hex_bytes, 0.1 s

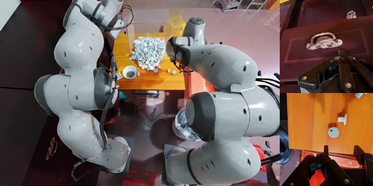R 228 741 515, -1 100 1, -6 -1 100, 58. L -327 580 667, -59 78 21, -34 0 -94, 1. Camera 845, -6 92 38, 100 7 0

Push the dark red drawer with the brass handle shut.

80C7FD84080080080059679D82484F800800800FFE
